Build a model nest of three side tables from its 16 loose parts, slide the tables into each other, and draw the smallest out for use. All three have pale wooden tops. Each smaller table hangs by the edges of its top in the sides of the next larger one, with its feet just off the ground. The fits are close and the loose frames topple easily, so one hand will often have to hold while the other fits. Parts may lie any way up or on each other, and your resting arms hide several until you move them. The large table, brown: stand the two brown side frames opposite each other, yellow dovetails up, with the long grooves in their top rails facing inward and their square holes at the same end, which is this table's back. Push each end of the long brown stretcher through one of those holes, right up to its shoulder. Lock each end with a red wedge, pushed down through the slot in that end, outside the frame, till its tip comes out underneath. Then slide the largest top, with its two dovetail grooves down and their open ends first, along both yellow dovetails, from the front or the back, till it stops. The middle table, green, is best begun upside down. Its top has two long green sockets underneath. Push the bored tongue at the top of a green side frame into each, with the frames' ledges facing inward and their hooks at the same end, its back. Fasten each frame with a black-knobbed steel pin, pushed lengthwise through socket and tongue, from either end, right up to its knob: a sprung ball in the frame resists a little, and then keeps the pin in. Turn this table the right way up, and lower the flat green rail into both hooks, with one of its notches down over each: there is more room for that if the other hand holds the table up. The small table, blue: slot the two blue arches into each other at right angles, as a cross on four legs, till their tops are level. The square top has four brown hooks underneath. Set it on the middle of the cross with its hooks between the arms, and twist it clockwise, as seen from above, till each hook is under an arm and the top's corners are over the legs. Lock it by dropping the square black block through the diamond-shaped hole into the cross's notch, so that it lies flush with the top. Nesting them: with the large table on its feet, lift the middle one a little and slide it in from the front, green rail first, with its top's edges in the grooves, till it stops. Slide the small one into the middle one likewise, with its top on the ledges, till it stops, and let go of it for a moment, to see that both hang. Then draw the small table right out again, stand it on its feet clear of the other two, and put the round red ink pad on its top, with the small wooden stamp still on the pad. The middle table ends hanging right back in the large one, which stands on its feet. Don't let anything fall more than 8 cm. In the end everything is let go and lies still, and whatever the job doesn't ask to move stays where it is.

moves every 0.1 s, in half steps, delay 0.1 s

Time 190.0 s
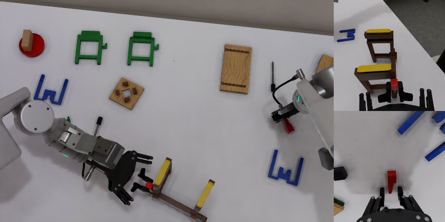C571 R565749334493598516411501455024e584647256 L489730288578550463457500410011e398655258

L500506500
L500506500
L500508500
L502508500
L502508500
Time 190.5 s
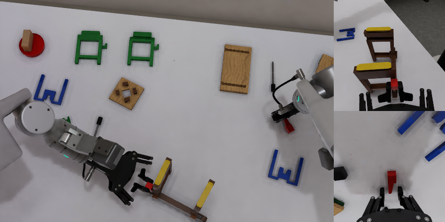C571 R565749334493598516411501455024e584647256 L489731288579550463457500410011e399655258

L500508500
L500510500
L500508498
L502508498
L500506498
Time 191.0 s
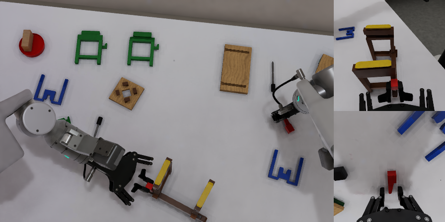C571 R565749334493598516411501455024e584647256 L489733288579549463457500410011e399656258

hold
hold
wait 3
L500506500
L502510500
L502516500
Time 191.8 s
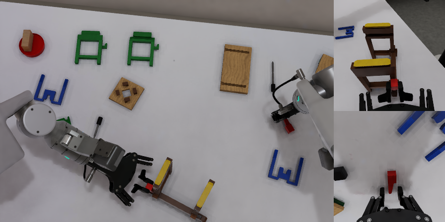C571 R565749334493598516411501455024e584647256 L489734288579550463457500410011e400657259

L502520500
L502520500
L502516500
L502510500
L500506500
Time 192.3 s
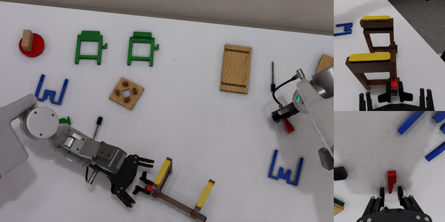C571 R565749334493598516411501455024e584647256 L489738288579549463457500410011e401659260

L500504500
L500504500
hold
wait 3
R500502500498500500476 L500502500500500500514
R500504500498500500476 L498502500500500500513
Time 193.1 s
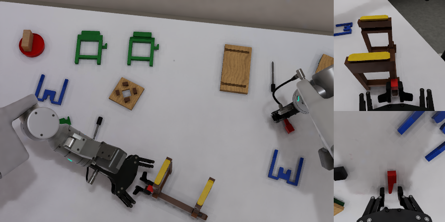C571 R565749334492598516411500455018e584647256 L489738288579549463457500410012e401659260

R503502504500500500488 L498500500500500500510
R504500503502500500494 L498496502
R504494503502500500494 L494492503
R504486501500500500494 L491488505
R504474501501508504494 L481482513
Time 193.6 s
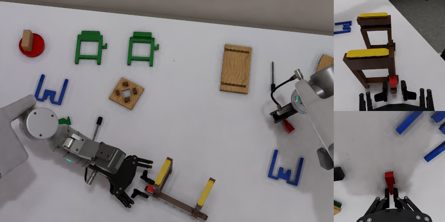C571 R564750334492598515411500454006e584648256 L488739288578550463457500410023e401659259

R508464503503516510494 L474476518
R506460503505528520494 L469468528498494500500
R504462501504536528494 L471460536496490501500
R504468499505546536494 L491454552492478499500
R505476495506556542494 L513450565488468500500
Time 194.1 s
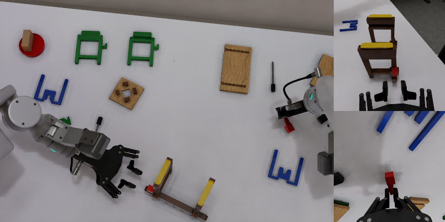C571 R564743333479596520404484476006e593647250 L482733293580549466463496407023e399657258

R507478493506558544494 L548450570482458500500
R505478493506556544494 L576450573478452501500
R503480494506556544494 L602458557480456501500
R505480493506556544494 L618464551482460500500
R507480491504554544494 L630472535482464498500
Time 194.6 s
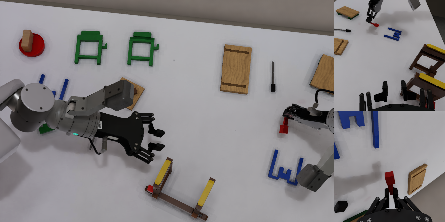C571 R564738331459581542419447524006e609652233 L498724312588547493504477403023e400654259

R507482491504556542494 L631476531484466498500
R505482491506556542494 L634484523484472498500
R503482490506554544494 L636490518486474498500
R505482489504556544494 L633496513488478500500e567542535
R505482489504556542494 L628498507488482500500e575548530
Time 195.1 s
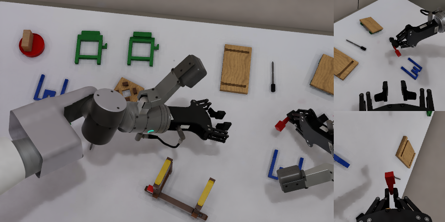C571 R566734329459561568469421553006e617657218 L531722321586548514534464413023e412657268

R503482492505548536494 L604498508492484497500
R503484492504540532494 L582500507496490497500
R503486496503528524494 L547502506496494499500
R504490497502518514494 L527500505
R506490503503510506494 L511496505
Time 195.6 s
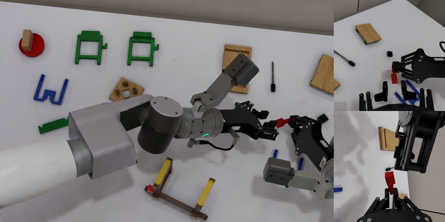C571 R566732327471549582513417555006e619660211 L552723323585549520543459420023e426665273

R507492505 L504494501
R509492507 L502494502
R509490507 L502494502
R509490507 L502494500
R509492507 L502494500
R509492507 L502492500
R509492507 L502492500
R509492507 L502492500
R509492505 L502492500
R505492505 L502492500
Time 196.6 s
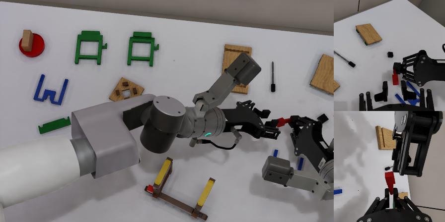C571 R566732327472549583516417554006e619661211 L552723323585549520543459420023e427665274

R503494504 L500496502
R503494504
R503494504
R503494504
R503494504
R503496504
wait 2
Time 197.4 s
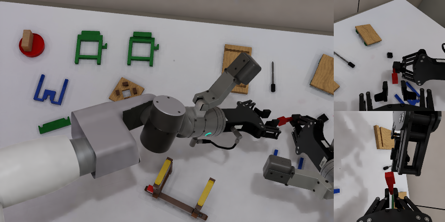C571 R566731327473548583516417553006e619661211 L552723323585549520543459420023e427665274

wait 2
L500500498501498496500
L500502498503496494500
L499510492503494492500
L500512488503494490500
L500514488503494490500
L501512490503494492500
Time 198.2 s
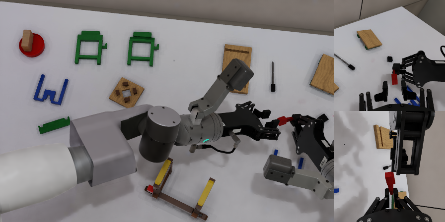C571 R566731327473548583516417553006e619661211 L553723323587543525543458420023e426668272

L507512493
L514512498
L519512504
L521512505
L523512503
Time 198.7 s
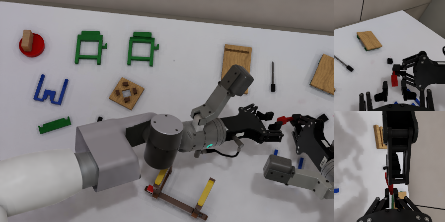C571 R566731327473548583516417553006e619661211 L555725323588539528544458421023e428671272

L523512503
L516510502
L508506501
L504504499
hold
